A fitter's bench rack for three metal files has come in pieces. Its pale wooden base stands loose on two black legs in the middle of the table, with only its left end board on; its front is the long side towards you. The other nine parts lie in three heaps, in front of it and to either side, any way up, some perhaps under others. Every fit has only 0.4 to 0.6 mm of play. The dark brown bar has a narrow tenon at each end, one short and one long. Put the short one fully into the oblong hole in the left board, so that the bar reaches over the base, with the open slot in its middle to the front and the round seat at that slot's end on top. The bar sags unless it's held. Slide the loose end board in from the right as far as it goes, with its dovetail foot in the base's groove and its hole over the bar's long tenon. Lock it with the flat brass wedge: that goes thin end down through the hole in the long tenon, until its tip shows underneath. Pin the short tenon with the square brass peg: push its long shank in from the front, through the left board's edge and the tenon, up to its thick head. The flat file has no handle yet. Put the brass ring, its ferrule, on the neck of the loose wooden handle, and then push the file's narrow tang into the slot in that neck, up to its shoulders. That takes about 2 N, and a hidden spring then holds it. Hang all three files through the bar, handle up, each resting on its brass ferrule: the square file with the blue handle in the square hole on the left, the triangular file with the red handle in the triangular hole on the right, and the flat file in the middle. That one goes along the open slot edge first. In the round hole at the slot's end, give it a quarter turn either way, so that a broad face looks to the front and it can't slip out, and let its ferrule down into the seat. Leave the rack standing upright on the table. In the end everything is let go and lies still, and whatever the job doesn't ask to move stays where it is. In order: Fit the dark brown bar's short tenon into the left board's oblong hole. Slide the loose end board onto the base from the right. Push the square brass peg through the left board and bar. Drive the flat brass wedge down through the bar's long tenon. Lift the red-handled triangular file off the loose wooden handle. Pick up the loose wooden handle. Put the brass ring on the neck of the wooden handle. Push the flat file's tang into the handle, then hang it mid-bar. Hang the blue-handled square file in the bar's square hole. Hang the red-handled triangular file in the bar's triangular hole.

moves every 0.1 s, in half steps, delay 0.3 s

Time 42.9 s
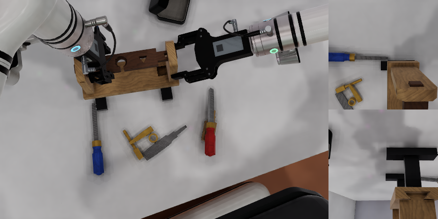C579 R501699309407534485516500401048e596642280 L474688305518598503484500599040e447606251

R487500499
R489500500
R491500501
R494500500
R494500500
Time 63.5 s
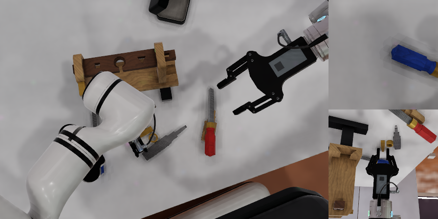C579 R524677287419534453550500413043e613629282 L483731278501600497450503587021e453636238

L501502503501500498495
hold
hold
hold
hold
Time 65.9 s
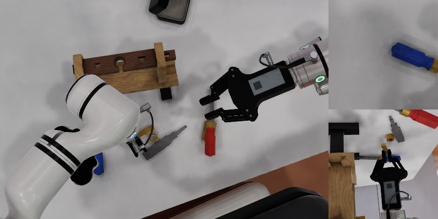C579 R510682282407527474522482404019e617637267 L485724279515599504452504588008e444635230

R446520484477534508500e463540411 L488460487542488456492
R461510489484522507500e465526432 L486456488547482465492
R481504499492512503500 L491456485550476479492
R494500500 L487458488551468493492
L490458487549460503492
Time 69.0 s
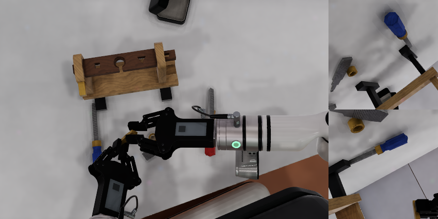C579 R483691276402518503490458410019e604653245 L480698274510543590419451532008e468639150

R499500502500500500495
R499500502500500500495
R499500502500500500495
hold
hold
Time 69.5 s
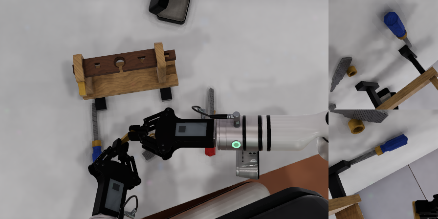C579 R483691276402518502490458410006e604653246 L480698274510543590419451532008e468639150

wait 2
L501500498500500500514
L501500498500500500511
L501500498500500500508
hold
L498498495
L499496491
L497488481
L494480472
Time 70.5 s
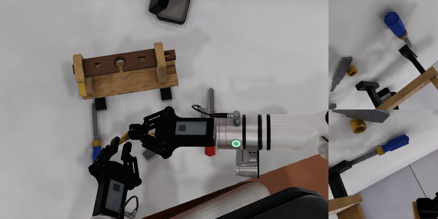C579 R483691277402518503489458410006e604653246 L480698273510543590419451532018e467638149

R502498501 L485462472
R502496501501500498495 L480446479
R507478514508496490495e532478548 L470424499501506492500
R513466527515492485495e548460584 L462410513502510484500e454478492
R527450554524488478495 L458394528506518474500
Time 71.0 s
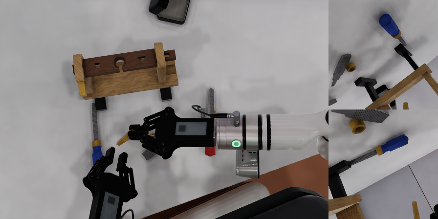C579 R483690276402518503490458410006e607649251 L477689268510542590419450532018e461632146

R535438568529484471495 L463392532506526464500
R540434588535478467495 L460392535507534457500
R544436598539474464495 L466382536506538442500
R543450595536472465495 L468380537509536445500
R539464585533472468496 L478402528507536455500
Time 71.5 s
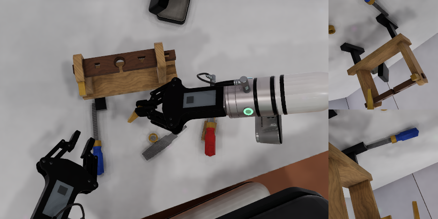C579 R489676289408539495495475403006e614630277 L467667274535535587416472546018e441625150

R531488562523478475496 L486434518502528468500
R520498541516482483496e475478520 L490452513502518479500
R512508518506490490496 L498476506502510490500
R501508507 L501492503
R500506500
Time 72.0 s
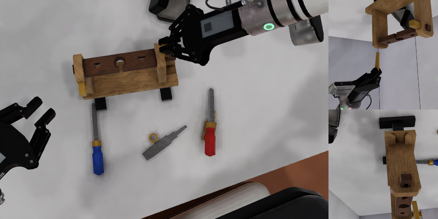C579 R498669308423563489513499401006e611605296 L460645280565512575425500566018e426627167

hold
hold
hold
R500506500
R500512500
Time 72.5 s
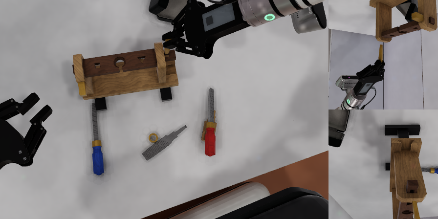C579 R498670309424564488515500401006e609604297 L460644280566511574426501567018e425627170

R502514501503500499495
R501514503
R500508500
R502508501
R501512503
R501510503
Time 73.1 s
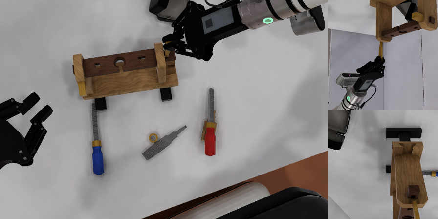C579 R498673308424564489515501401006e609606297 L460644280567511574426501567018e425627170

R499504502
R499502502
R499502502
R499504502
hold
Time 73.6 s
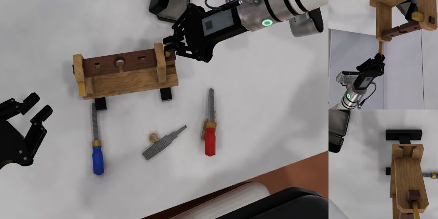C579 R499674308424564489515501401006e609607296 L460644280567511574426501567018e425627170

hold
R501504503
R502504501
R503504499
R500502500
R498502499
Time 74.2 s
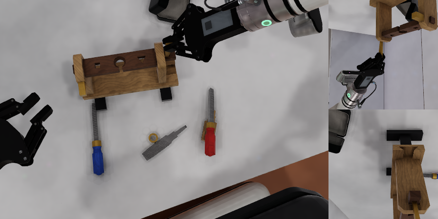C579 R499675309424564489515501401006e609607296 L460644280567511574426501567018e425627170

R498506499
R498510499
R500512500
R500514500
R499514502
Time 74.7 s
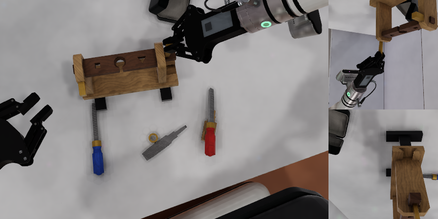C579 R499676309424564489515501401006e609608296 L460644280567511574426501567018e425627170

R497512501
R500512500
R500512500
R500512500
R500510500
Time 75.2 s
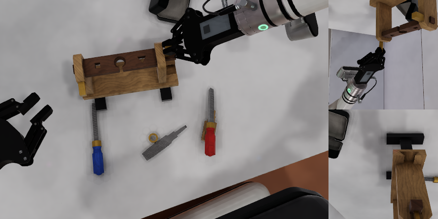C579 R498679309424564489515501401006e608610296 L460644280567511574426501567018e425627170

R502508501
R500500500
hold
hold
hold
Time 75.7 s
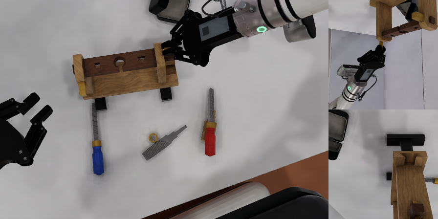C579 R498680309424564489515501401006e608611296 L460644280567511574426501567018e425627170

hold
R500500500500500500514
R500500500500500500509
R500500500500500500506
hold
R504498502
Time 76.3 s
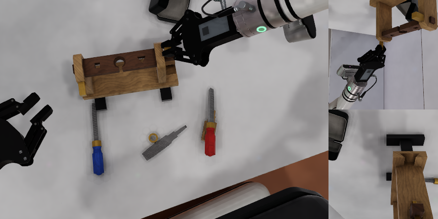C579 R498680309424564489515501401015e608611296 L460644280567511574426501567018e425627170

R506494500
R517484500
R525478502500498500500
R533478498509492493519
R534480490516488487519
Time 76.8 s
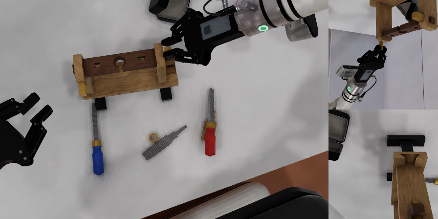C579 R499679309424564489515501401015e609609296 L460644280567511574426501567018e425627170

R528490483526478478512
R522502477534470471500
R514512465537460468500
R516524461539456464500
R515534452537452463500
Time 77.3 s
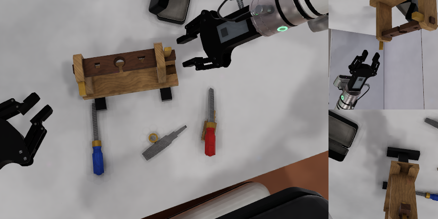C579 R507676305434574490528511405033e609599297 L460644280567511574426501567018e425627170

R512540449533450462500
R513550441527448461500
R512552438523446460500e373516511
R515558437517446457500
R512562438513446458500
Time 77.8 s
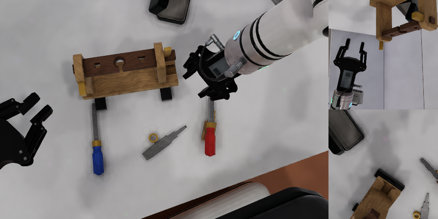C579 R512686292470595497573521434033e584588303 L460644280567511574426501567018e425627170

R513562441508446458500
R515562441505444457500
R514556450501452460500
R514552454498458462500e412568436
R512538466497470471500e443560449
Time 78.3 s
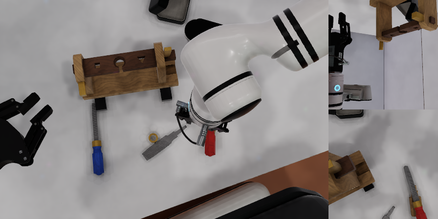C579 R516702279509600504597492479033e553596299 L460644280567511574426501567018e425627170

R509526471498480480500
R505512487499490491500
R506504491
R503500497
hold
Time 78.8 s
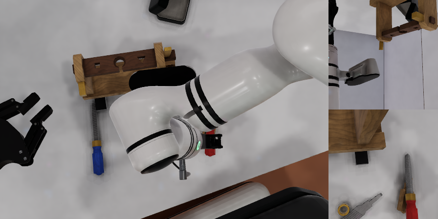C579 R517710273528596508596471503033e536606288 L460644280567511574426501567018e425627170

hold
R509514506
R513528512499500497500
R517548516497500497500
R520560515
R517552507499500497500e516552493
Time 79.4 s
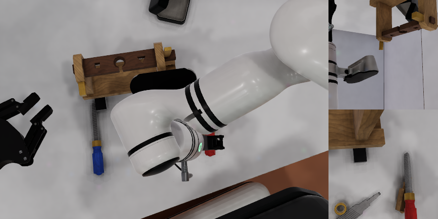C579 R519713274529595508595470503033e537609287 L460644280567511574426501567018e425627170

R509538499e513548490
R507524494
R503514497
R501508498
R499504497
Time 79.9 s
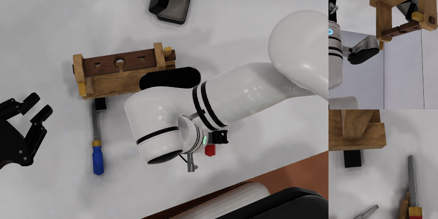C579 R522723277531595507595469504033e539617286 L460644280567511574426501567018e425627170

hold
hold
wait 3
R500500500500500500467
R500500500500500500467
R500500500500500500480
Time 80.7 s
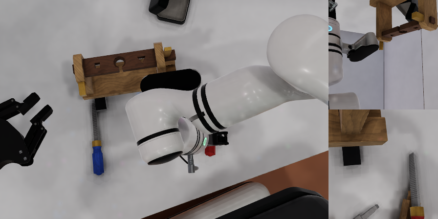C579 R522725276531595507595469504033e539618286 L460644280567511574426501567018e425627170

R500500500500500500482
R500500500500500500482
R500500500500500500482
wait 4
R500492500
R500486500
R501472503
R503464503
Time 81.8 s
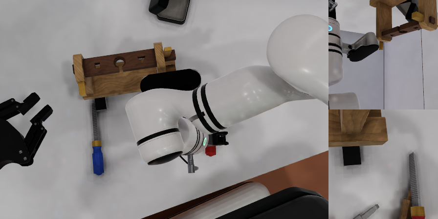C579 R522725276531595507595469504019e539618286 L460644280567511574426501567018e425627170

R503470503e510492513
R503478503e510498508
R506488502
R503496503
hold
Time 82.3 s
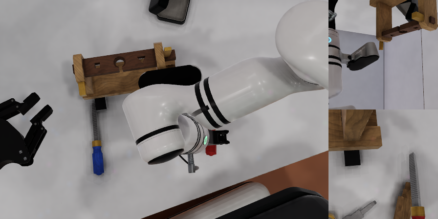C579 R522718276531595507595469504019e540616288 L460644280567511574426501567018e425627170

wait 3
R502492501
R502486501
R511486511500492506490
R521490522502486512490
R541504547506474522490
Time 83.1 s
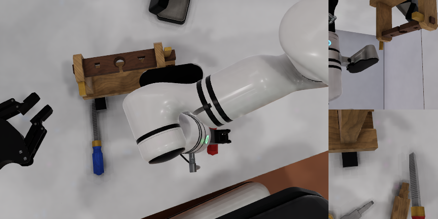C579 R522716276531595507595469504019e544614291 L460644280567511574426501567018e425627170

R553516561507460531490
R566532570511458532490e660518548
R566542570512456533490e683532523
R559546550509468525490
R543544537508478518490
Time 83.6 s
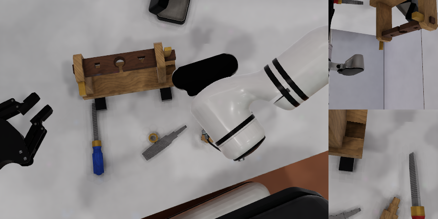C579 R531718286510598516595486529019e560612299 L460644280567511574426501567018e425627170

R519536516504486510490
R511530505e546542473
R498518499e537542474
R505514493
R499506497
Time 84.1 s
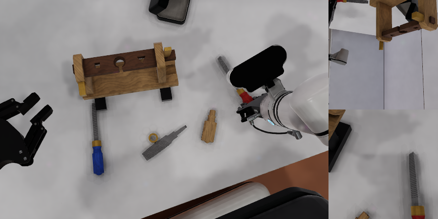C579 R542728296488596523587498550019e589618300 L460644280567511574426501567018e425627170

R496500498e507508494
Re509506495
hold
R497500497
hold
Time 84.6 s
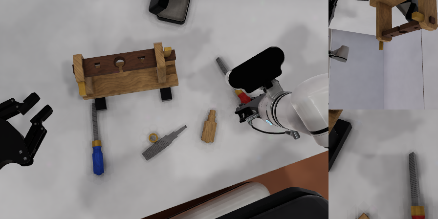C579 R542731296488597523587499550019e593623297 L460644280567511574426501567018e425627170

hold
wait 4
R500500500500500500514
R502500501499500502511
R502500501500500500508e515512489
R503500503e513512490
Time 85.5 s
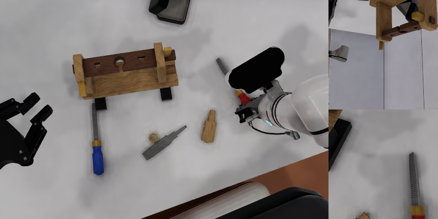C579 R542731296488597523587499550020e594624296 L460644280567511574426501567018e425627170

R503498497
R504494502
R503480503e525510486
R504470502e528510483
R502466490496510500511
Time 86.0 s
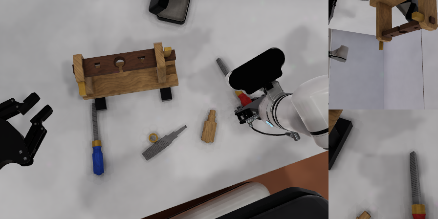C579 R542730295488597523587499550029e595625295 L460644280567511574426501567018e425627170

R493460486494516500511
R472462480487530499506
R459470468483540500500
R444478458478548500500e440534493
R439482453475556498500
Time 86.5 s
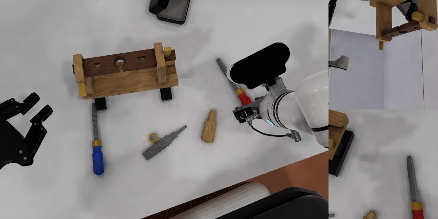C579 R539721293490598519593502537039e593626295 L460644280567511574426501567018e425627170

R442486452477552497500
R449488455480544496500
R462490465486530498500
R475492477490520498500
R489496489494510498500
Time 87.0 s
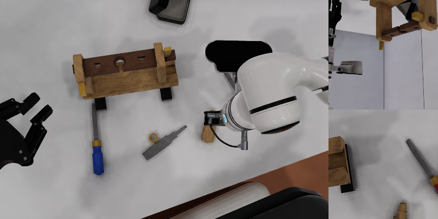C579 R525716283498600504599503489039e579631294 L460644280567511574426501567018e425627170

R498498495
hold
hold
R503516503
R503532508
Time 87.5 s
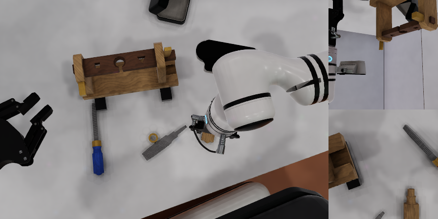C579 R521715280498600501598502480039e573633292 L460644280567511574426501567018e425627170

R503550514
R503562514
R501554507
R498540499
R498524499
R501512498
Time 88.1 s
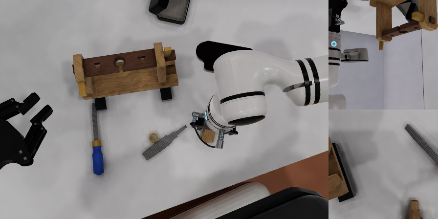C579 R522728283499600500598501480039e575636290 L460644280567511574426501567018e425627170

R498506499
R500504500
hold
hold
hold
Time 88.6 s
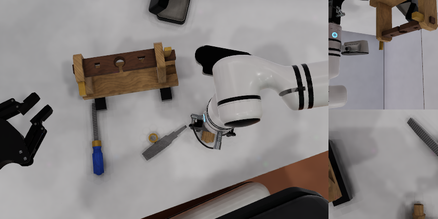C579 R522731283499600500598501480039e574637288 L460644280567511574426501567018e425627170

hold
hold
R500500500498500499462
R500500500498500499462
R499500497498500499476
R499500497500500500477
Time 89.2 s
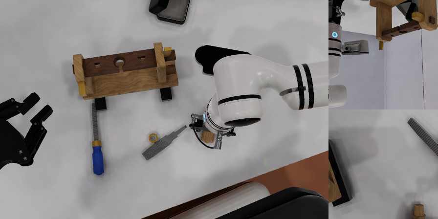C579 R522731283499600500598501480032e575638288 L460644280567511574426501567018e425627170

R499500497500500500477
hold
hold
hold
hold
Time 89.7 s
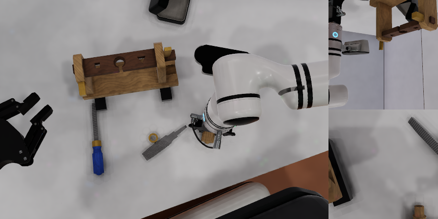C579 R522731283499600499598501480025e574638288 L460644280567511574426501567018e425627170

hold
R500492500
R501486498
R501478503499492502490
R504476506500484500490
R509478510502470501490
R510480506500456500490
R515488511500446500490
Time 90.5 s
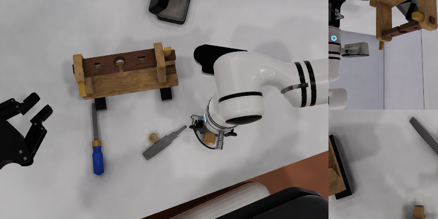C579 R522728282499600498599501485025e575636290 L460644280567511574426501567018e425627170

R513492512502438501490
R517494511502436501490
R515494511500436500490
R515500511500444500490
R511504509501448503490
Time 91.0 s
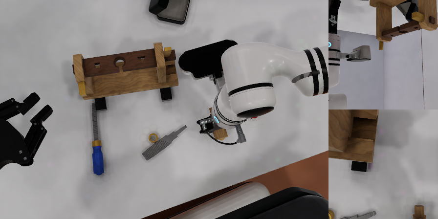C579 R526725284500600498594501533025e577631294 L460644280567511574426501567018e425627170

R508514507500462500490
R504520506500476500490
R499524502499488502490
R498526499
R500518500
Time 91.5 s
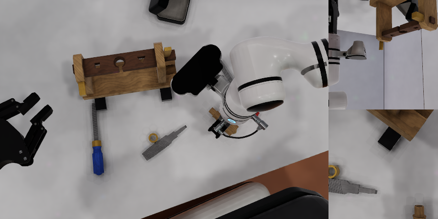C579 R529727286501600499567500574025e578627297 L460644280567511574426501567018e425627170

R498508499
hold
hold
hold
hold
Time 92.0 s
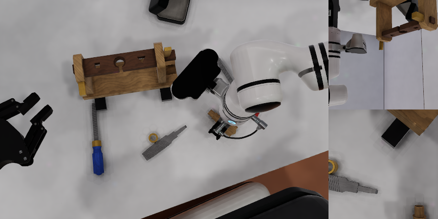C579 R529731286501600498566501575025e578628296 L460644280567511574426501567018e425627170

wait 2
R500500500500500500514
R500500500500500500511
R500500500500500500508
hold
R500496500
R500492500
R502478501
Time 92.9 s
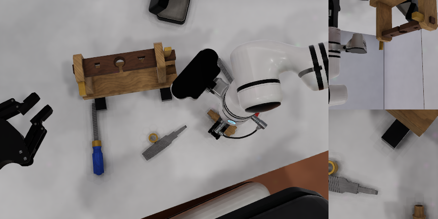C579 R529731286500600498566501575034e578628296 L460644280567511574426501567018e425627170

R502466501
R505462498508500507505
R510462496515500515505
R525474493524500525500
R527482492533500535500
R532492481539500542500
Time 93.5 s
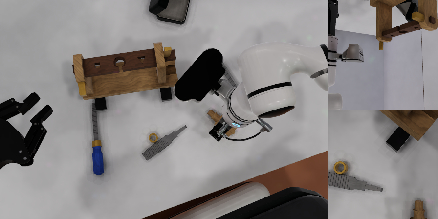C579 R529724284495600501566502575037e583626296 L460644280567511574426501567018e425627170

R532496481543500548500
R533494472545502553500e679534290
R537490463548500556500e664502247
R543494453546498551500e611484260
R544498436546492547500e556488309
